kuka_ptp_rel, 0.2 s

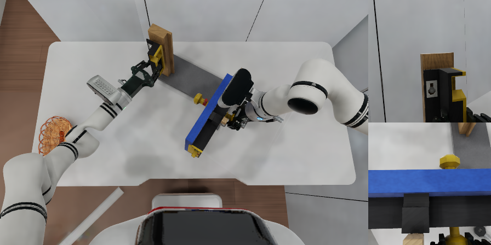R joints 55 72 -129 -99 78 76 3, 339 -145 186, 12 18 -98, 85 -53 1, 34. L joints -37 -104 153 28 136 -52 157, 528 108 176, 77 -63 -9, -63 -78 1, 29. Camera 147 19 872, 25 -1 -97, -2 -100 1

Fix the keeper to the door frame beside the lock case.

R: GRIP(0.0)
L: PTP_REL {A1 -0.31, A2 -0.06, A3 0.17, A4 -0.07, A5 0.14, A6 -0.01, A7 -0.34}
L: GRIP(0.0)
